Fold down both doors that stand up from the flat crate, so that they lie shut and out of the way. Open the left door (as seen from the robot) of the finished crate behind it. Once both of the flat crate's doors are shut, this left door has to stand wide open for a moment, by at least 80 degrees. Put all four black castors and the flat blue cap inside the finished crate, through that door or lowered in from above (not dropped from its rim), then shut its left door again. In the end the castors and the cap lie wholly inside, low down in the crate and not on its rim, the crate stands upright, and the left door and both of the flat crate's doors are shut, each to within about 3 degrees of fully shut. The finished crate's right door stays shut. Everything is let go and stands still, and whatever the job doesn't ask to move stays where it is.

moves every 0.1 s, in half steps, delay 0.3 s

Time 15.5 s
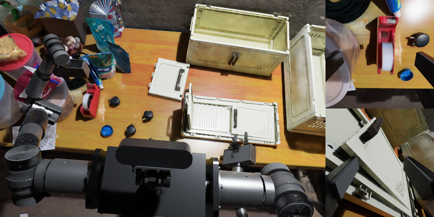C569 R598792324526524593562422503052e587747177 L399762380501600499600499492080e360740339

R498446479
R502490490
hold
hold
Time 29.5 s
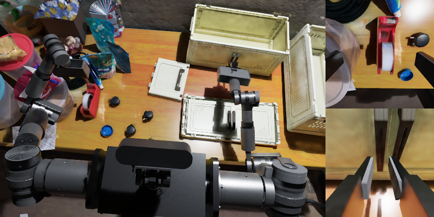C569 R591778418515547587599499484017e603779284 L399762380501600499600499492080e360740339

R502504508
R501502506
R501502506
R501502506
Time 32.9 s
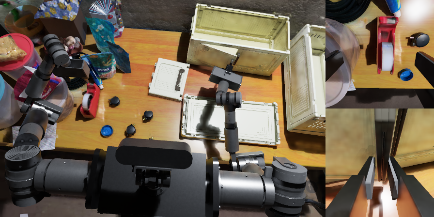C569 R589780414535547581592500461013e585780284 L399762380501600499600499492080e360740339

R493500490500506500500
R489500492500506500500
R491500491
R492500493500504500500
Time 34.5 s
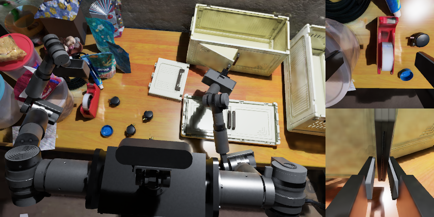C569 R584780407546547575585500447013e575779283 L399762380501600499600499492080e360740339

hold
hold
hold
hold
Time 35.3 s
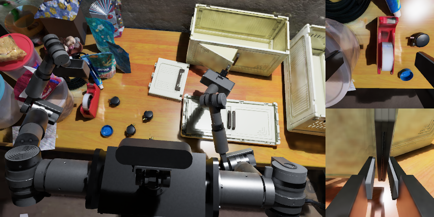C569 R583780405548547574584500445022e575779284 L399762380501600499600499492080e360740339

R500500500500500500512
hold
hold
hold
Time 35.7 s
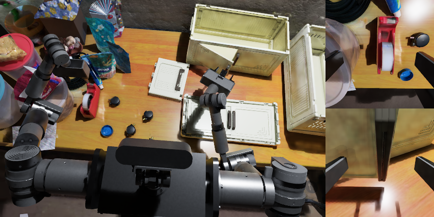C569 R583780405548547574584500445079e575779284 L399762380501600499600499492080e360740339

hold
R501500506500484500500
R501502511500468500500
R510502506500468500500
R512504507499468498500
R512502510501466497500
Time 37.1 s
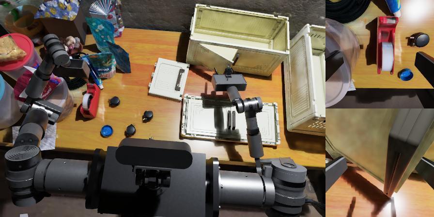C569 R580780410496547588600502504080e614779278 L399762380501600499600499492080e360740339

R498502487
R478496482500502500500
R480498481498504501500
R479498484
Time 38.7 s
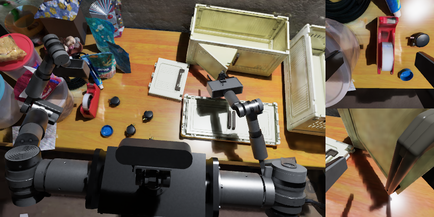C569 R569779401485551585598499518080e619778277 L399762380501600499600499492080e360740339

R479498484
R476496487497502499500
R474500488497504499500
R470496488498504501500
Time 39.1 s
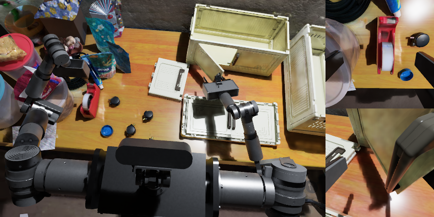C569 R564779397486552584599500517080e614779277 L399762380501600499600499492080e360740339

R471498487
R470496488498502501500
R471498487497504499500e461506502
R470496488498504501500
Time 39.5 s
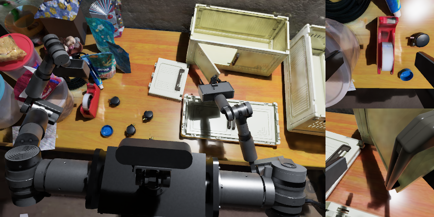C569 R559779395489554583599499514080e608780277 L399762380501600499600499492080e360740339

R479496493
R479498495498500501500
R475498495497502499500
R470496493498504501500
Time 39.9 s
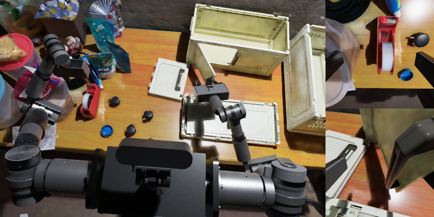C569 R554778392491556583599499511080e601781278 L399762380501600499600499492080e360740339

R468496494498502501500
R468496494498502501500
R471496494498504501500
R470496493496502500500
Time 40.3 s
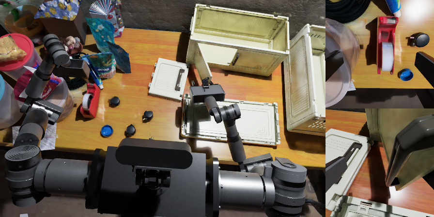C569 R550779391493557582600499509080e596782279 L399762380501600499600499492080e360740339

R478498495
R478496500500502500500
R473498500498504501500
R469496500
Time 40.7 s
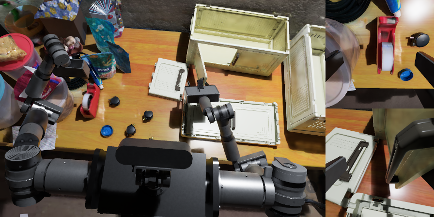C569 R543778389494559580600500507080e589781280 L399762380501600499600499492080e360740339

R469496500498502501500
R470498499497504499500e459494507
R469496500498504501500
R469496500496504502500
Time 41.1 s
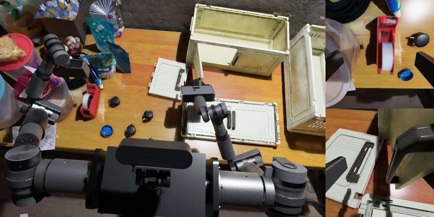C569 R538777389496560580600500505080e583781282 L399762380501600499600499492080e360740339

R470496502
R469496504498502501500
R470498506498504501500
R470496506498504501500e486486529
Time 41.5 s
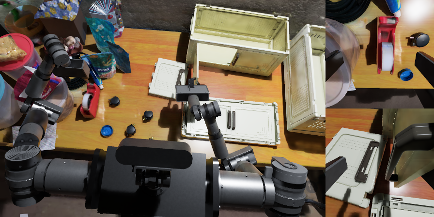C569 R532777389499562579600500502080e576779284 L399762380501600499600499492080e360740339

R469496504496502500500e490484534
R473494509497502499500
R475494508
R475496508498502501500
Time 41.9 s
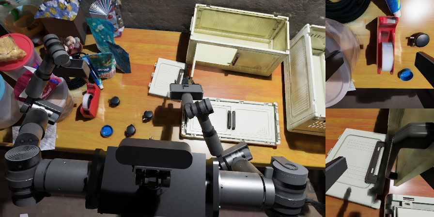C569 R526777390501563577600500499080e571777287 L399762380501600499600499492080e360740339

R473498509497504499500e490482534
R471496510497504499500e493480539
R474492515499502498500
R473494513498502501500
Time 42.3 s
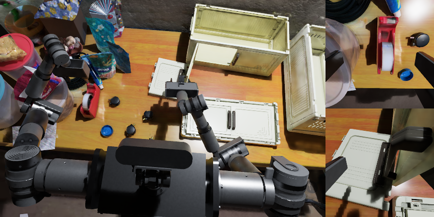C569 R521777392503565576600500496080e567774291 L399762380501600499600499492080e360740339

R472496511496504502500
R476498510e495478536
R483478484e509484531
R498458465
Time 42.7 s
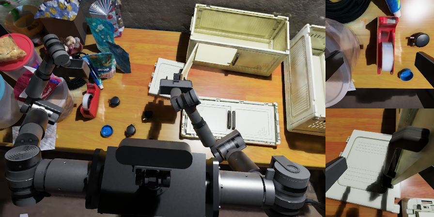C569 R516776394505566575600500494080e564771297 L399762380501600499600499492080e360740339

R494446456
R492440453
R494464474e500486522
R496488496e510490520
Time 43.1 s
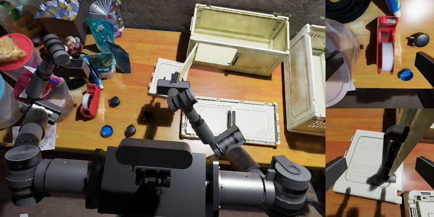C569 R514771390506568573600500492080e563768301 L399762380501600499600499492080e360740339

R504496503
hold
hold
R490504503499496498500e498498501
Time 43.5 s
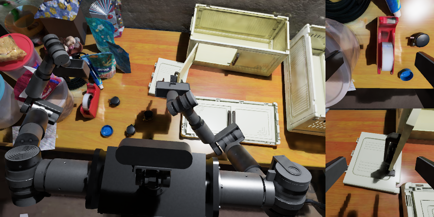C569 R512765385505567574600500493080e562766304 L399762380501600499600499492080e360740339

R462514505500484496500e496498502
R428528507498468492500e496498502
R395542505496454491500e495496503
R372552499496446491500e494494505
R358562488496440491500e494494505
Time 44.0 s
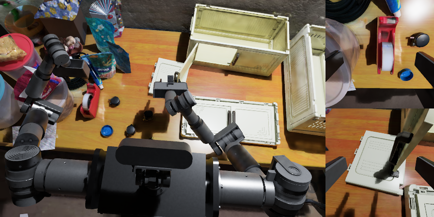C569 R507767385500567574600498502080e562766304 L399762380501600499600499492080e360740339

R352568475497438495500e493494504
R353568465498440501500e493496504
R364566460498444505500e494494505
R379558462500450509500e494494505
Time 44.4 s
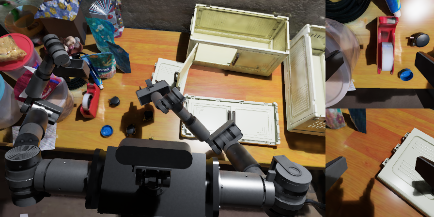C569 R477779384473570566589492545080e561765305 L399762380501600499600499492080e360740339

R400550469501460511500e494494505
R420540477502470513500e494494505
R438530488502478513500e496496504
R455524495502486513500e496496504
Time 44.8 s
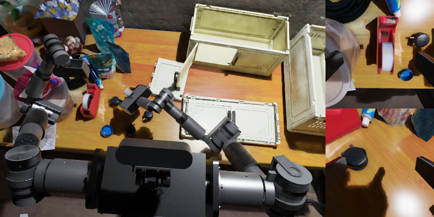C569 R448791376444567549563496577080e560764306 L399762380501600499600499492080e360740339

R471516501503492510500e497498504
R486510503502496504500e496498502
R495504503e496498502
hold
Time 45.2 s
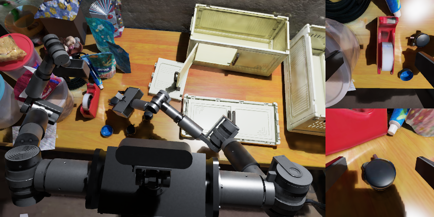C569 R436796373432560541551500586080e559763307 L399762380501600499600499492080e360740339

hold
hold
hold
R497506499
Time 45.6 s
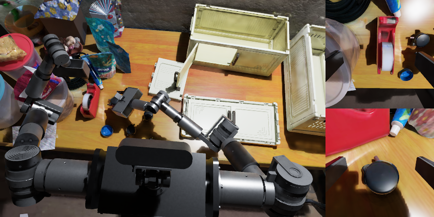C569 R434798374430559540550501587080e559763307 L399762380501600499600499492080e360740339

R495512498
R494516496
R496514497
R497512499
R499510498
R499510498
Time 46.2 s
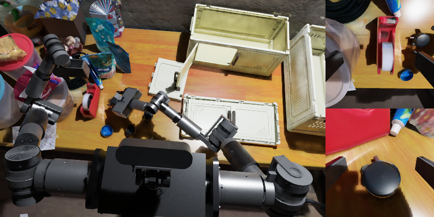C569 R433799374430559540550500587080e558762306 L399762380501600499600499492080e360740339

R500510500
R500510500
R500510500
R501508497
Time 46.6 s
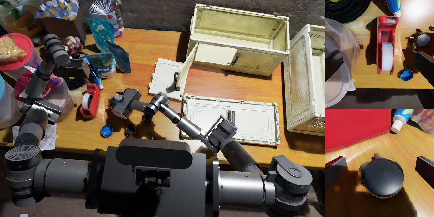C569 R433801374430559540550500587080e558763306 L399762380501600499600499492080e360740339

R499506498e494506487
R500508500e492506488
R499508498
R500506500
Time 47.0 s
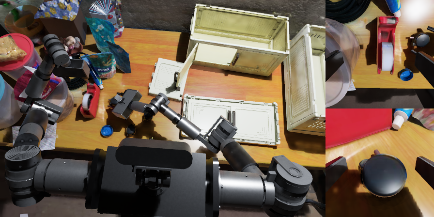C569 R433803374430559540550500587080e557763305 L399762380501600499600499492080e360740339

R500506500
R500506500
R500506500
R500506500
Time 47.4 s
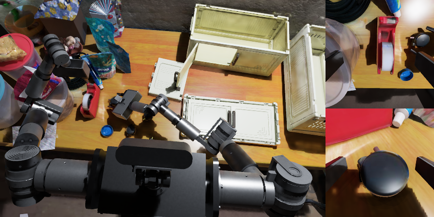C569 R433805374430559540550500587080e557764304 L399762380501600499600499492080e360740339

R502508499
R501506497
hold
hold
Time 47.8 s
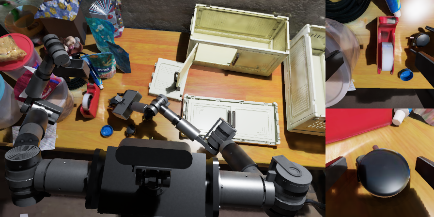C569 R433806374430559540550500587080e557764304 L399762380501600499600499492080e360740339

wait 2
R500500500500500500495
R500500500500500500495
R500500500500500500489
R501500502500500500489
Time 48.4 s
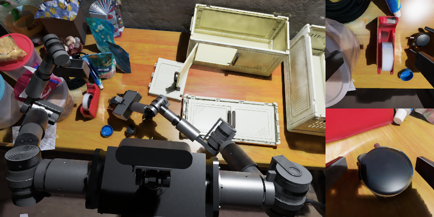C569 R433806374430559540550500587078e557764303 L399762380501600499600499492080e360740339

R500500500500500500489
R498500501500498500489
R500500500500498500489
R501502502500500500489
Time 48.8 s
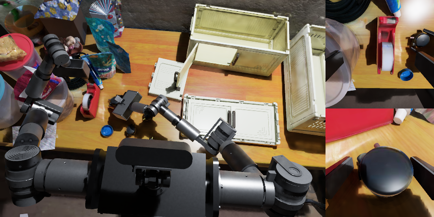C569 R433806374430559540550500587062e557764303 L399762380501600499600499492080e360740339

R500500500500500500489
R499498498500500500489
R500500500500500500489
R500500500500500500495
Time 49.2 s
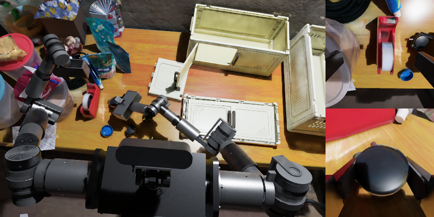C569 R432807373429559539549501587044e557764303 L399762380501600499600499492080e360740339

R500500500500500500495
R504458500500500500495
R509416500500500500505
R532400502
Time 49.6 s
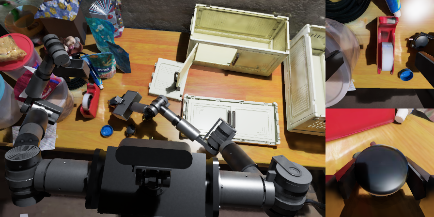C569 R433807373429559539549501587044e557764304 L399762380501600499600499492080e360740339

R559406502
R542448504
R512486505
hold
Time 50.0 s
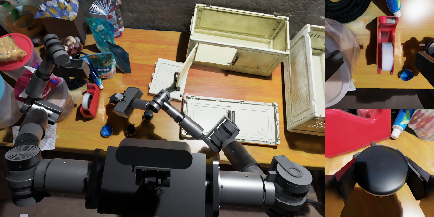C569 R435794372429559539548501588044e559763306 L399762380501600499600499492080e360740339

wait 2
R510496502500502500500e503504496
R536490505496508502500e515512490
R568480511493514504500e531522482
R609478522490522503500e548532474
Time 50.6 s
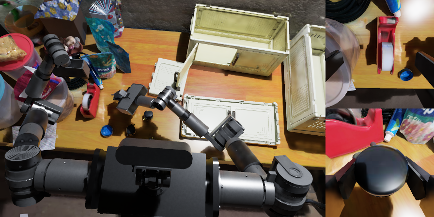C569 R441787373430559540549500587044e565764308 L399762380501600499600499492080e360740339

R646476528490530503500e560536464
R678476530492536502500e569540455
R703478527491542500500e574538448
R721482518494546496500e575534445
